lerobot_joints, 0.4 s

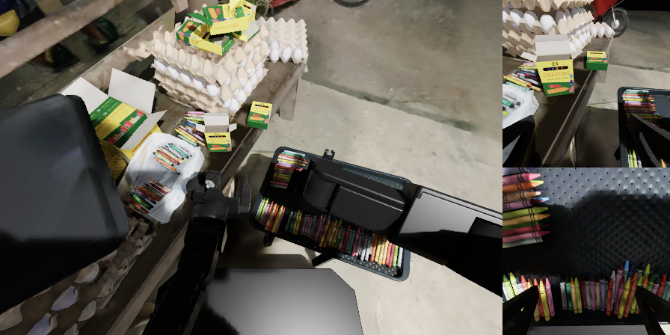R joints -31 23 70 -91 -65 -84 54, 467 -155 10, 9 -11 -99, -39 -92 7, 99. L joints -15 -1 -19 99 -3 11 -10, 480 87 97, 95 -14 -27, -15 -99 0, 99. Torso joints 194. Base. Camera 219 24 596, 50 0 -86, 1 -100 1
{"right_j1.pos": -31.0, "right_j2.pos": 23.0, "right_j3.pos": 69.9, "right_j4.pos": -91.5, "right_j5.pos": -65.5, "right_j6.pos": -84.4, "right_j7.pos": 53.9, "right_grip.pos": 99, "left_j1.pos": -15.1, "left_j2.pos": -0.6, "left_j3.pos": -19.1, "left_j4.pos": 99.2, "left_j5.pos": -3.4, "left_j6.pos": 10.7, "left_j7.pos": -10.4, "left_grip.pos": 99, "t1.pos": 194.2, "forward.pos": 0.0, "left.pos": 0.0, "turn_left.pos": 0.0}

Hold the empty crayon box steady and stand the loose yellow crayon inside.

{"right_j1.pos": -32.3, "right_j2.pos": 21.8, "right_j3.pos": 70.2, "right_j4.pos": -88.6, "right_j5.pos": -68.1, "right_j6.pos": -83.1, "right_j7.pos": 57.0, "right_grip.pos": 56, "left_j1.pos": -13.2, "left_j2.pos": -0.4, "left_j3.pos": -18.3, "left_j4.pos": 97.3, "left_j5.pos": -3.1, "left_j6.pos": 11.2, "left_j7.pos": -9.5, "left_grip.pos": 99, "t1.pos": 194.2, "forward.pos": 0.0, "left.pos": 0.0, "turn_left.pos": 0.0}
